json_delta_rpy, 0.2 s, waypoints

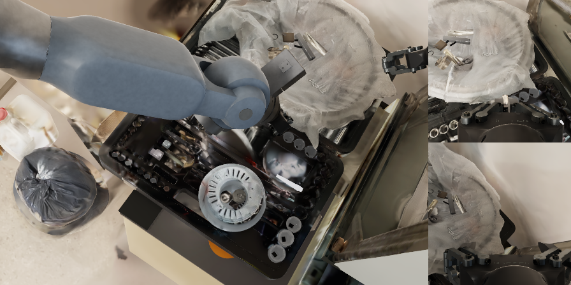R 674 -265 231, 54 -8 -84, 43 -83 36, 103. L 548 -92 85, 39 -39 -83, -63 -77 7, 9. Camera 143 51 870, 36 -4 -93, 29 -95 15

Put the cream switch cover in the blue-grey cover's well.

{"right": {"position": {"x": -0.2, "y": 0.2, "z": -0.2}, "rotation": {"roll": -0.1, "pitch": 0.1, "yaw": 0.0}}, "left": {"position": {"x": -21.4, "y": 5.1, "z": 2.2}, "rotation": {"roll": 1.0, "pitch": 1.4, "yaw": 1.6}, "grip": 0.00}}
